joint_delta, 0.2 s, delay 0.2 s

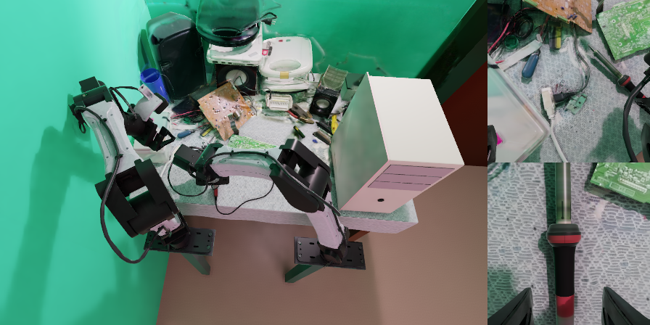R joints 69 119 86 -46 21 58, 213 149 48, 39 3 -92, 14 -99 2, 47. L joints 37 77 73 -74 35 68, 262 304 223, 48 -36 -80, -58 -82 3, 97. Camera -177 31 843, 49 3 -87, 8 -100 2

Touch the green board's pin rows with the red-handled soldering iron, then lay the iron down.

R497442578374497493501 L500500500500499499501
